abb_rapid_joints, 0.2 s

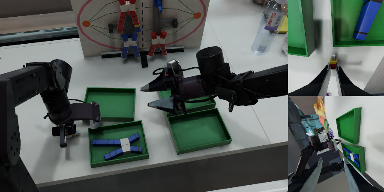R joints 33 98 47 24 -43 79, 296 33 126, 16 93 -33, -23 -29 -93, 53. L joints -8 97 60 -52 -1 82, 285 268 15, -1 1 -100, -100 -1 1, 16. Camera -148 109 715, 60 -8 -79, -14 -99 0
T_ROB_R: MoveAbsJ [33.5,97.9,46.8,24.4,-43.2,79.4], vmax, fine, tool0;
T_ROB_R: g_MoveTo 53.1;
T_ROB_L: MoveAbsJ [-8.2,96.6,59.8,-51.5,-1.2,81.8], vmax, fine, tool0;
T_ROB_L: g_MoveTo 15.6;

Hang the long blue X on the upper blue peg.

T_ROB_R: MoveAbsJ [39.8,97.1,55.3,0.4,-33.3,96.8], vmax, fine, tool0;
T_ROB_R: g_MoveTo 54.5;
T_ROB_L: MoveAbsJ [-7.8,95.8,61.9,-55.1,-1.1,81.8], vmax, fine, tool0;
T_ROB_L: g_MoveTo 0.0;
